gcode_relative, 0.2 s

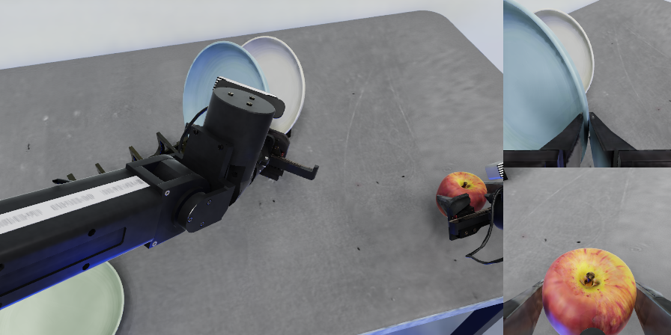R 277 -397 75, 81 9 -58, 11 -99 -1, 70. L 369 -99 189, 73 -48 -48, -59 -81 -9, 5. Camera -35 19 617, 63 -15 -76, -24 -97 0

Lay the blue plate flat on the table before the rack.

T1 G91 G1 X0.0 Y0.0 Z0.0 A0.0 B0.0 C0.0 S57.2
T2 G91 G1 X-14.2 Y3.4 Z-4.1 A5.2 B2.5 C0.7 S0.0
